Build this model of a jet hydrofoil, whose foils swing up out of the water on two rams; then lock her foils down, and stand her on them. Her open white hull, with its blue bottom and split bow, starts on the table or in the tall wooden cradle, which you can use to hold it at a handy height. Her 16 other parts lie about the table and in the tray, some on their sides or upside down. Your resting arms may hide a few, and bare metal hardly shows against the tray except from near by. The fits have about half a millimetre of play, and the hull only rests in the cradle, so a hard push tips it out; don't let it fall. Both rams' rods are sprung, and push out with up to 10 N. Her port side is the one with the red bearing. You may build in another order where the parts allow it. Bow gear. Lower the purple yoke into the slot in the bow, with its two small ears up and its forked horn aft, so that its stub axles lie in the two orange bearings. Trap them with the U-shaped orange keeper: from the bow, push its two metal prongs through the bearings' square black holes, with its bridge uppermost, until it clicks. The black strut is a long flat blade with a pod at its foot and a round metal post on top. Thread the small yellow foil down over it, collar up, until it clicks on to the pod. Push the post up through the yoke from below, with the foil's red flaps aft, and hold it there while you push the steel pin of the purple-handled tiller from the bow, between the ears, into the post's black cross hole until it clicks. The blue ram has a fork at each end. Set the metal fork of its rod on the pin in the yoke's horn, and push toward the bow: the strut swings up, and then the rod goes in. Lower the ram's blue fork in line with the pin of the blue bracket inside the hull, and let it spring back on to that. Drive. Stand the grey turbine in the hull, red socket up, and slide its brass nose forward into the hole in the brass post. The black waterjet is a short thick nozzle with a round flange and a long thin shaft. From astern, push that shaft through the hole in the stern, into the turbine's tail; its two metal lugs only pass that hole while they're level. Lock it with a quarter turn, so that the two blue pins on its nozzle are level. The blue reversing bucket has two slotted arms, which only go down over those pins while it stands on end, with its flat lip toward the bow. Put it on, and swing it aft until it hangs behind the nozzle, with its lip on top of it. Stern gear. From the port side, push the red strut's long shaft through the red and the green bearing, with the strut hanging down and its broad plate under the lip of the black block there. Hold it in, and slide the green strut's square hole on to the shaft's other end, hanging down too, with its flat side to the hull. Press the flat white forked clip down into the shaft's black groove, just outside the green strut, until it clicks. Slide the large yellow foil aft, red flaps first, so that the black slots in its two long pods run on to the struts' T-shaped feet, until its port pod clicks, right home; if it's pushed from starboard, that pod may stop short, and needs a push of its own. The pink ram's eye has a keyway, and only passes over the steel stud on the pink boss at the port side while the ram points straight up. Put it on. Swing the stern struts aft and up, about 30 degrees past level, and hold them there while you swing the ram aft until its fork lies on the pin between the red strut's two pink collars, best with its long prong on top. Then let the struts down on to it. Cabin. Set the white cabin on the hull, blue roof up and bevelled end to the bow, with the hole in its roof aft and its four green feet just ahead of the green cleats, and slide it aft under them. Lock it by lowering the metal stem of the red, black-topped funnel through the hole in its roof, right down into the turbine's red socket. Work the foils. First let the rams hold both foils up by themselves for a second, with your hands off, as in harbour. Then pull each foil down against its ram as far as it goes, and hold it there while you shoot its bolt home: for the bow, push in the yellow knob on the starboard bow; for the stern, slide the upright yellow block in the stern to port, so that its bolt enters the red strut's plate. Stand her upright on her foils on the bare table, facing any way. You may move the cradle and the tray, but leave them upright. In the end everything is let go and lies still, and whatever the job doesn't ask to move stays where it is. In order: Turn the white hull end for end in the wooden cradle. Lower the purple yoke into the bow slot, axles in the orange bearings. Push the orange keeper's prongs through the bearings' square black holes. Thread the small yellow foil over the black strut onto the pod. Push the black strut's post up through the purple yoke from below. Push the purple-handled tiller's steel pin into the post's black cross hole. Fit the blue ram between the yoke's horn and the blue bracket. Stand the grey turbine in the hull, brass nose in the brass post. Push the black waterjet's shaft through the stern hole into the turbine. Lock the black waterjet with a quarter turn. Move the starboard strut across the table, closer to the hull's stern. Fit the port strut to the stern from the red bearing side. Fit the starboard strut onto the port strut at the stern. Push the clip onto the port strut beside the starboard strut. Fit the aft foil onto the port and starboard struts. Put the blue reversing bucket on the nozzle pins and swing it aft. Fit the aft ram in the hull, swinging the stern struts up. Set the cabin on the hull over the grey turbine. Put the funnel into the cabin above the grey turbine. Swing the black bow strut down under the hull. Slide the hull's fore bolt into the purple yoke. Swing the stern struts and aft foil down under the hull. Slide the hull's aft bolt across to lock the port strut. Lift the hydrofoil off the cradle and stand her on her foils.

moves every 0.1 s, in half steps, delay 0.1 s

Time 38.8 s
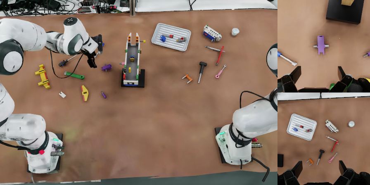C565 R615690472497600507600503504087e630637349 L431782437516599500513497401087e377645355

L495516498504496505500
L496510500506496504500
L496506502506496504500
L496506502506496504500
